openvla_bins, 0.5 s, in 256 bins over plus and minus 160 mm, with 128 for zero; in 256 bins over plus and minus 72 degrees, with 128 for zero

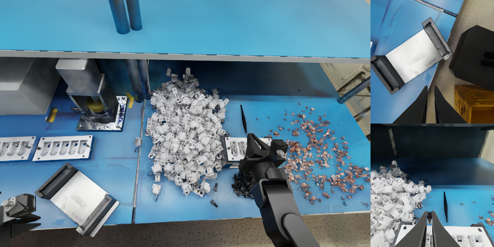R 193 41 501, -6 -77 64, 100 0 10, 7. L -306 199 343, 24 37 90, 41 80 -44, 9. Camera 553, 8 -50 -86

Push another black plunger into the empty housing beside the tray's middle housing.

128 128 128 128 128 128 4 128 128 128 128 128 128 23
